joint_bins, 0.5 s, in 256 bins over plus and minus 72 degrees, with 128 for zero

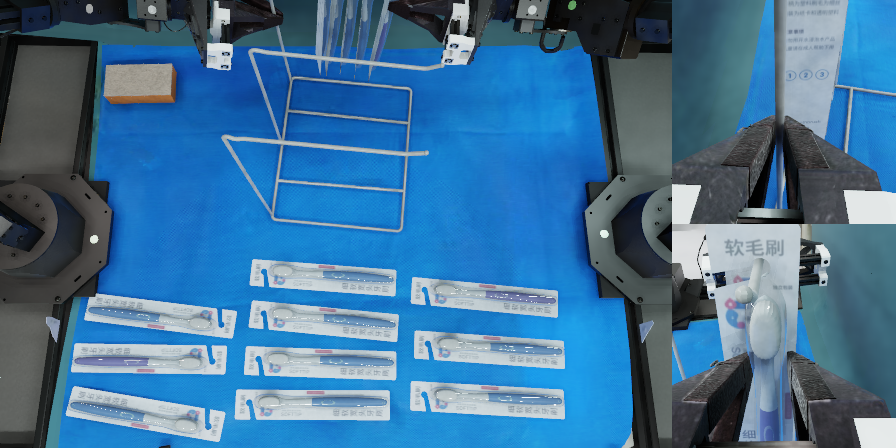R joints -49 6 35 -56 -57 41, 261 -56 230, 9 100 -2, 100 -9 -3, 18. L joints 57 5 37 76 -52 -48, 274 104 175, 8 -96 -25, -100 -8 -1, 2. Camera -162 28 768, 24 -1 -97, 0 -100 1

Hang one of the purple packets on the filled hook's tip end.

133 133 121 132 133 127 20 128 128 128 128 128 128 0
